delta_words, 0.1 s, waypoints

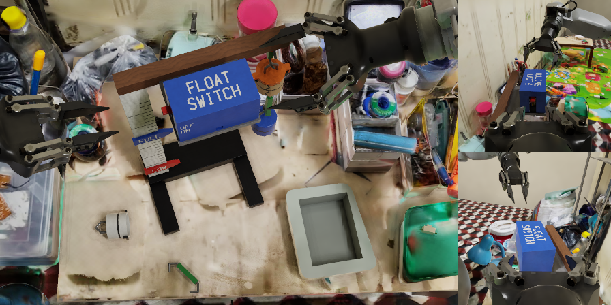R 52 702 375, -91 42 -6, -11 -8 99, 84. L -150 681 301, 83 42 36, 40 0 -92, 33. Camera 1148, 0 93 36, 100 0 0

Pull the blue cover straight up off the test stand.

R left 40 down 5 near 5 tipnear 3 ccw 11 tipright 6 open 1 L down 1 near 1 tipaway 0 close 1
